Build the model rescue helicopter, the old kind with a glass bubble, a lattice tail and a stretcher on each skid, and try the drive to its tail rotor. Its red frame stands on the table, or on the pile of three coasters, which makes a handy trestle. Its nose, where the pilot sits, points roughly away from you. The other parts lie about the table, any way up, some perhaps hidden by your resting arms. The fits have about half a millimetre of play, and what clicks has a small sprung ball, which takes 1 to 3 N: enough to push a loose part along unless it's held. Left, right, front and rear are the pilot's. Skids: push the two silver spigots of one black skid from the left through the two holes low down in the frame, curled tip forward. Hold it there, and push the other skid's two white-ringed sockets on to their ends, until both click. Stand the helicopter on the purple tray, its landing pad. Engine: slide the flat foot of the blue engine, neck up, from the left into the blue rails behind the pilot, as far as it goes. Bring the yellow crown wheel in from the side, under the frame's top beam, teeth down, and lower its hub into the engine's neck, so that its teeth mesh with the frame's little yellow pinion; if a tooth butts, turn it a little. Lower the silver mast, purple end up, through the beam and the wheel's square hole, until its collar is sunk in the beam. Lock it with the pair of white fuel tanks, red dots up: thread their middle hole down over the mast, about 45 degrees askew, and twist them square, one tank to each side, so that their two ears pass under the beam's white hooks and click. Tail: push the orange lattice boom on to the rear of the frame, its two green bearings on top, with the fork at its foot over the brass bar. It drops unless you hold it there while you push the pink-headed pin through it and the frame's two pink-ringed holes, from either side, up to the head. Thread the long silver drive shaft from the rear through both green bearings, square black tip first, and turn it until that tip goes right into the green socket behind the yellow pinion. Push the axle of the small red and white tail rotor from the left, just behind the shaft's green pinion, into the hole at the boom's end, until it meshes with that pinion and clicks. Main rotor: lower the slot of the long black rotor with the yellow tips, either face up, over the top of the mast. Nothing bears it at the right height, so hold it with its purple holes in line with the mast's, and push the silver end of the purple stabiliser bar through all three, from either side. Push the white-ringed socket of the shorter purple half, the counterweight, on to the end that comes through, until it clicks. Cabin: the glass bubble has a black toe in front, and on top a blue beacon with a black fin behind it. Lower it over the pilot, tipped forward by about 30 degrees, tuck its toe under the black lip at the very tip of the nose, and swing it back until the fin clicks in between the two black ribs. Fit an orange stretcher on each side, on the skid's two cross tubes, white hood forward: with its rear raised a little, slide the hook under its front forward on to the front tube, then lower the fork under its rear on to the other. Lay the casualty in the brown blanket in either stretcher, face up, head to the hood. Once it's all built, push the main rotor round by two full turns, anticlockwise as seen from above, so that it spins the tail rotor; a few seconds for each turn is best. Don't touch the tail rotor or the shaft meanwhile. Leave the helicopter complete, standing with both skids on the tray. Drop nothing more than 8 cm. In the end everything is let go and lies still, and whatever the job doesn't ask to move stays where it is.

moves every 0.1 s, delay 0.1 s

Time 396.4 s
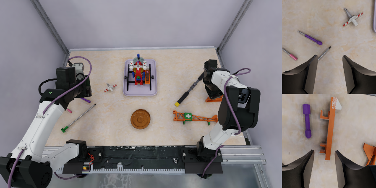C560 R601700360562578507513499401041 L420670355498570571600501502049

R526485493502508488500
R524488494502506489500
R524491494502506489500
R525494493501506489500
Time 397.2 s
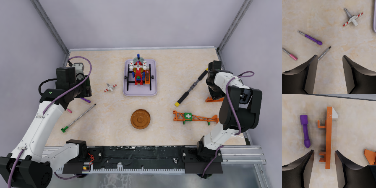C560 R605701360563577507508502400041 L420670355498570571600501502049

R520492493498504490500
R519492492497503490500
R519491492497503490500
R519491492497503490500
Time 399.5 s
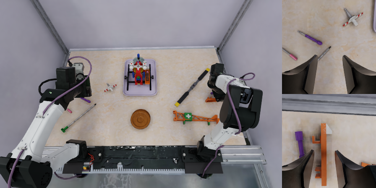C560 R612703358572570504505500400041 L420670355498570571600501502049

R504515503
R503515503
R503515503
R503515502
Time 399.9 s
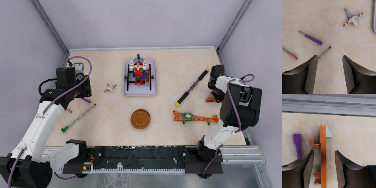C560 R614706359572569503505500400041 L420670355498570571600501502049

R502513502
R500510502
R499507503
R498507502
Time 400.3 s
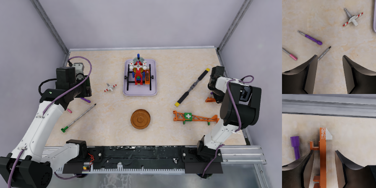C560 R615708359572569504505500400041 L420670355498570571600501502049

R498507501
R498507501
R498506501
R498505501
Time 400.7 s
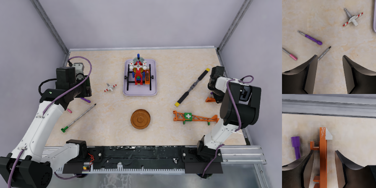C560 R615708359572569504505500400041 L420670355498570571600501502049

R498503501
R498501501
hold
hold
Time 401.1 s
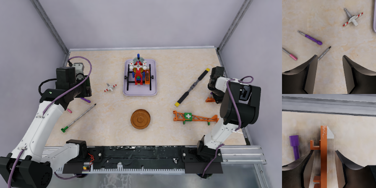C560 R614709359571571504505500400041 L420670355498570571600501502049

hold
hold
R500499500501501500460
R500499500501501500460
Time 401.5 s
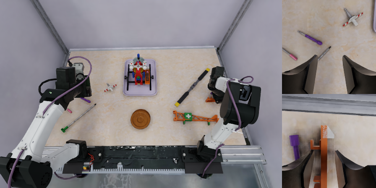C560 R614709359571571504505500400034 L420670355498570571600501502049

R500499500501501500474
R500499500500500500491
R500499500500500500491
R500499500500500500491
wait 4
R500492500 L510498498500507504510
R500484500 L520496495500514509510
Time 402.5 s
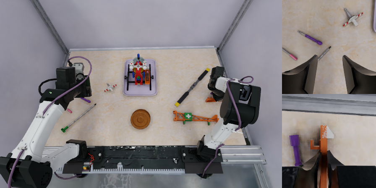C560 R614709359571571504505500400010 L420670355498570571600501502050

R500472500 L528494493500521513507
R501459502 L529493492500524517500
R497460506503499500491 L524491492502523518500
R492466508505498501491 L522491493502522519500
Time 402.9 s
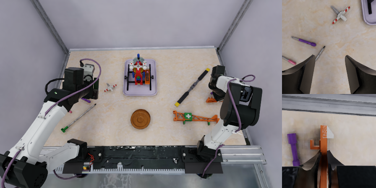C560 R614705358570572502506497400010 L430669353507570571598509481059

R486478504504497502491 L522492493503522520500
R482483503503496504491 L522491493503522520500
R475482504504494505491 L522492493504522520500
R469480506505493507491 L521493494504521521500
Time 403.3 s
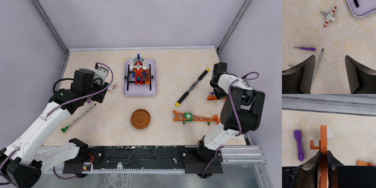C560 R611700357568574505508499400010 L441666350515569570586526456059

R461477505506491509491 L520494494504520520500
R456476504505490510491 L519494495505519519500
R461479503504491509491 L513494497504514516500
R459479502504491510491 L511494498505513515500
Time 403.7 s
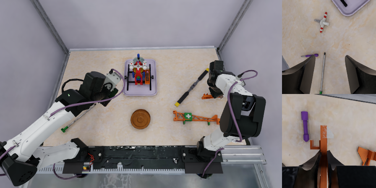C560 R600695358560578514518504402010 L449665348520569570570540441059

R458478502504491511491 L512493499505512515500
R453474503504490512491 L514493498505513515500
R464476505505492510491 L510494499504510512500
R464476506504492510491 L509495499505509512500
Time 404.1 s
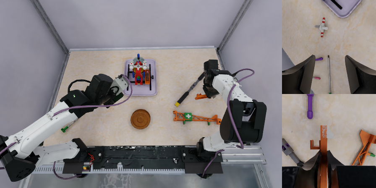C560 R589691357552583519526506403010 L454664347521569569558548435059

R462477504504492511491 L510494498505510512500
R454474504503490512491 L515494497506512513500
R462476505504492510491 L511494499505509511500
R462475503504492510491 L511494500506509511500
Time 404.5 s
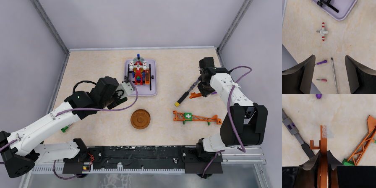C560 R577687358541588525534510407010 L459663345524568569544556430059

R461476502503492511491 L513492500507510511500
R453473502502490513491 L518491499507512513500
R462475503503492511491 L514491500506509510500
R462475502502493511491 L514491501507509510500
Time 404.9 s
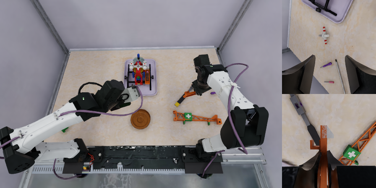C560 R568683357531591527540513409010 L463663344525568569533561428059

R460477499501492511491 L514491500508509511500
R452473500501490513491 L519490499509511512500
R461478502501492511491 L516491501508509510500
R461479500500493511491 L516490502508508509500
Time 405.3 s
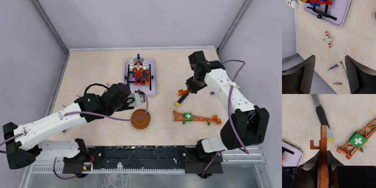C560 R556676357519593530547519414010 L469662342527567569517567428059

R460481499498493511491 L517489501509509510500
R451479499497491512491 L523488500510511511500
R461483500498493510491 L518490500509508509500
R461483499497493510491 L518489501510508510500
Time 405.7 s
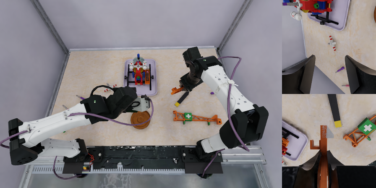C560 R547672357509595530551521417010 L474661341528566569505571430059

R460482498497492510491 L519488501511509510500
R454479499497490510491 L524487500511510511500
R451478499498488508491 L530486498513512514500
R453479497498488505491 L534485497515513516500
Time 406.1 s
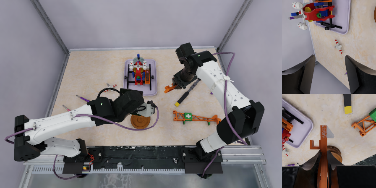C560 R536668357500596528557523421010 L480660340530564571491576435059

R466485497498492504491 L539484495517515518500
R480490497499495503491 L539484495518515519500
R492495497 L540482496519514520500
R494495498 L540481496519513520500
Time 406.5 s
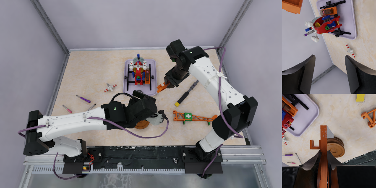C560 R527665357495596527563524426010 L492658337532561573468579448059

R494495500 L539481496518511518500
R495495500 L535483496516509516500
R496495501 L529484497514506513500
R496495502 L521486499511504510500
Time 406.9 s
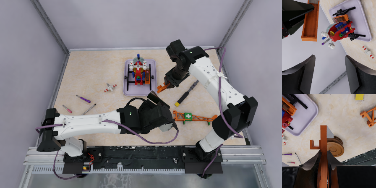C560 R526664356494596526563523426010 L505655335532556576450578464059

R497497501 L516488499509502507500
R498499501 L513490498506501505500
L512491498505501504500
L511494497504501503500
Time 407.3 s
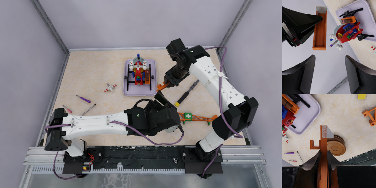C560 R526663357493596527563525426010 L511652334533553578445578470059

L508496498504500504500
L507497497503500504500
L508496497503500504500
L506496497503500504500
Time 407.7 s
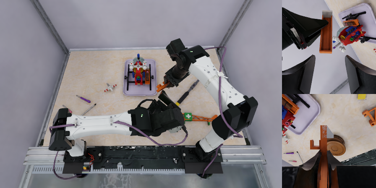C560 R526663357493596526563525426010 L515651334534552578445579471059

L503498498503500504500
L500499499503499505500
L499499499503499505500
L498499499503499505500
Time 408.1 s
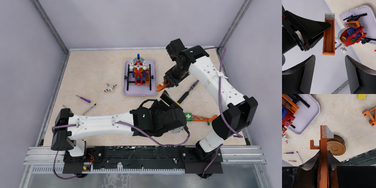C560 R526663357493596526563525426010 L517650333535552578445579472059

L498499499503499504500
L497499499503499504500
L498499499503499504500
L499500500502499503500
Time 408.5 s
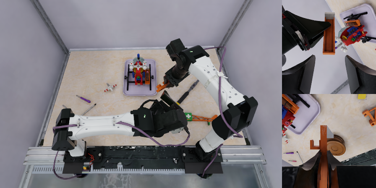C560 R526663357493596526563525426010 L517650333534552579444578473059

hold
hold
hold
hold
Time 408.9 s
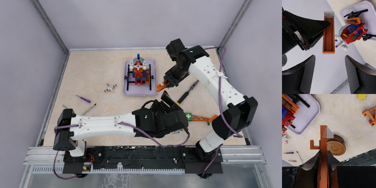C560 R526663357493596526563525426010 L516650333532552580442577473059

hold
L499500507
L499502514
L499502514
L500503515499499499500
L501505514
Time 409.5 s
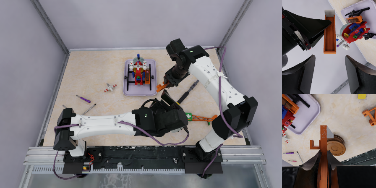C560 R526663357493596526563525426010 L516650336531551580441576474059

L502506514
L504507514
L505508513498501498500
L505509512498501498500
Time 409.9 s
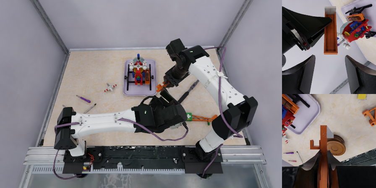C560 R526663357493596526563525426011 L515650339529551581441576474059

L505510511498502498500
L505511511497502498500
L504512510497502498500
L503513508497501499500
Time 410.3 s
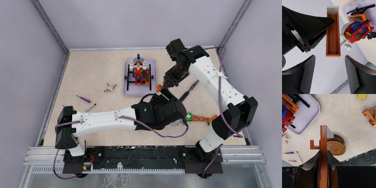C560 R526663357493596526563525426011 L516650341530550581441577474059

L503513505497502499500
L503513503497502500500
L503512503
L502511503
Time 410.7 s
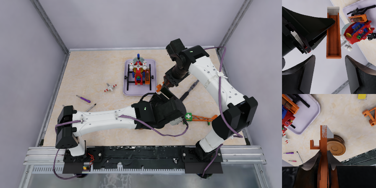C560 R526663357493596526563525426011 L516650342530550581441577474059

L502511503
L502510503
L501507502
L502504500
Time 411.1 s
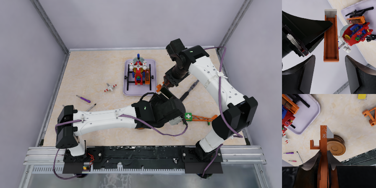C560 R526663357493596526563525426011 L516653343531552579441576473059

hold
hold
hold
hold
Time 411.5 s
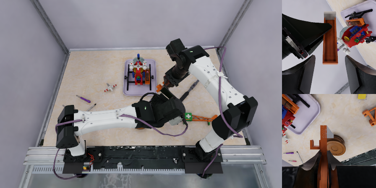C560 R526663357493596526563525426011 L517653343532552579441576473059

hold
L499500500501499500460
L499499500501499500460
L499499500501499500460
L499499500501499500472
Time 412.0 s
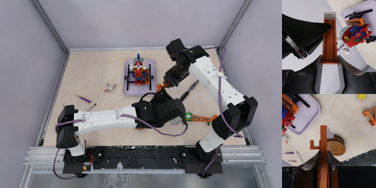C560 R526663357493596526563525426011 L517653343532552579441576473029

L499499500501499500472
L499499500501499500472
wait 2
L499499501
L499499501
hold
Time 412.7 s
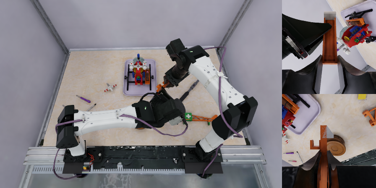C560 R526663357493596527563525426011 L517653343531552579441576473029

hold
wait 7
R501500498499501500521
R501500498499501500521
R501500498499501499519
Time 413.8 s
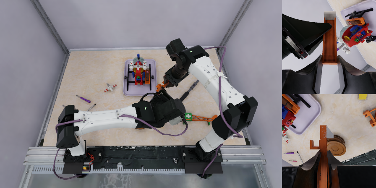C560 R525663357493596527563525426020 L516653343531552580441576473029

hold
L501501499
L502501499
L502501499
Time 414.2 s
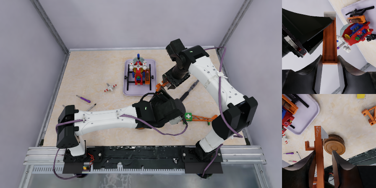C560 R526663356494596526562524425030 L516653343530551581441577473029

R503496503 L502501499
R507493505 L502501499
R512485508 L502501499
R516477510 L502501499
R521472511
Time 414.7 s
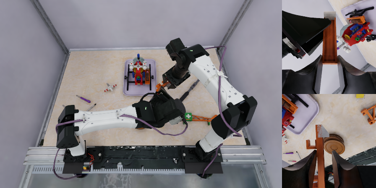C560 R527661357494596526562524425030 L516653343530551580441576473029

R524472509
R517481504
R510491499498497500500
R504498496498497501500
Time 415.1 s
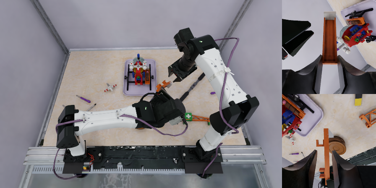C560 R532654361495596528561525425030 L516653343531552580441576473029

R502499497498497501500
R501498499499497502500
R501498500500498502500
R501497501
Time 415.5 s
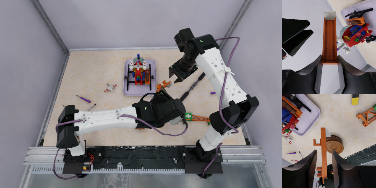C560 R533654359495597526562523425030 L516653343531552580441576473029

R500497501
R499497501
R499497501
R500497502
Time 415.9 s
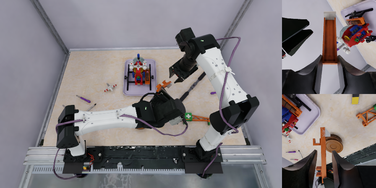C560 R533654359494597525563523426030 L516653343531552580441576473029

R500498502
R500498502
R500498501
R500498501
R500498501 L489495501497496493490
R500498501 L479492503495492487490
L470488505493488481490
L464481508492485476490
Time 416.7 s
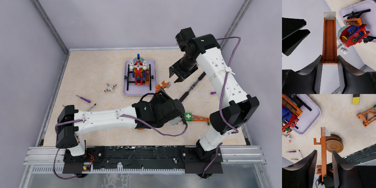C560 R533654360493596526563524426030 L513654343530553579446578468029

L462478510492483474490
L462482510492483474490
L463490510492483476490
L463494510491483477490
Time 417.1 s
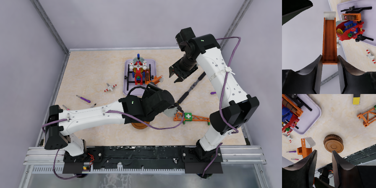C560 R533654360493596526563524426030 L504648347530550581470586458029

L465495511492483477490
L465495511492482477490
L466496512492482477490
L467497512493482477490
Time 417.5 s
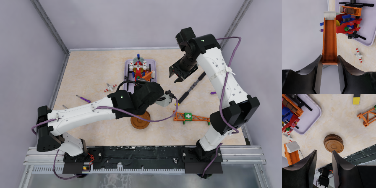C560 R533654360493596526563525426030 L494647351526549583496587450029

L467499512493482477490
L468500512494482477490
L470500513495482477490
L472501513495482476490
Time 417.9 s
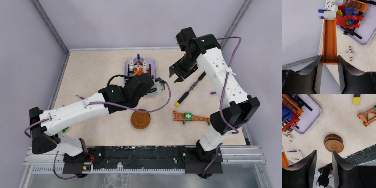C560 R533654360493596526563525426030 L484647356519549585523582448029

L474502514496482476490
L477502514497482475490
L479502515498482474490
L480502515499482473490
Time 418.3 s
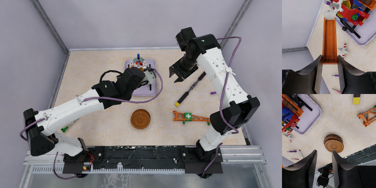C560 R533654360493596526563525426030 L475649362512549586547574451029

L481503516500482473490
L483503516501482472490
L486505517502482472490
L487506517502482472490
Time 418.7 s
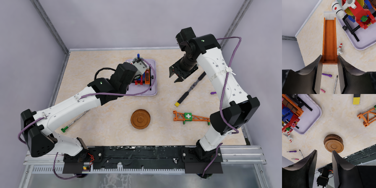C560 R533654360493596526563525426030 L468653367505549587569561461029

L489508517503483471490
L491509517503483471490
L494513517504484471490
L497513518505484470490
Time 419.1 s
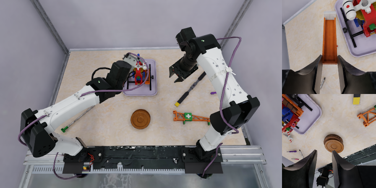C560 R533654360493596526563525426030 L463658372500548588586545476029

L500517518505485470490
L503520518505486470490
L507526519506487469490
L511532519505488469490
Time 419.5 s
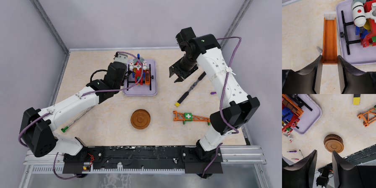C560 R533654360493596526563525426030 L460665376497545589597523492029

L517536517504492477490
L520531515504496483490
L521524513504499489490
L518518510504500492490
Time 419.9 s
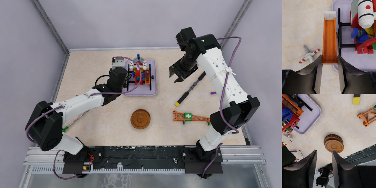C560 R533654360493596526563525426030 L462678379496545589600507501029

L516513509504501493490
L515511507504501495490
L514509505503502496490
L514507504502502496490
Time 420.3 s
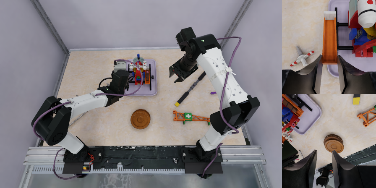C560 R533654360493596526563525426030 L465684381497543590600503501029

L512506503502501497490
L512507503501501497490
L512509502
L512509502
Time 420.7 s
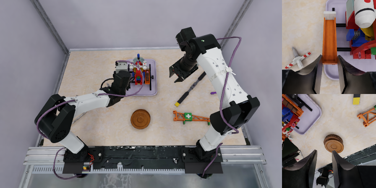C560 R533654360493596526563525426030 L467686383498543590600502501029

L510506502
L509502502
L507500501
L507499501
